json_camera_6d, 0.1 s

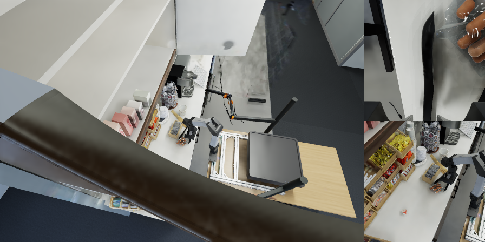R 112 104 1704, 3 56 83, -95 -24 20, 36. Camera 1719, 0 -54 -84
{"arm": {"position": [0.112, 0.104, 1.704], "rotation": [-0.306, 0.795, -0.523, -0.951, -0.238, 0.195], "gripper": 0.036}}

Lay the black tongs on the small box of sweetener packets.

{"arm": {"position": [0.108, 0.105, 1.714], "rotation": [-0.301, 0.798, -0.522, -0.953, -0.245, 0.177], "gripper": 0.035}}
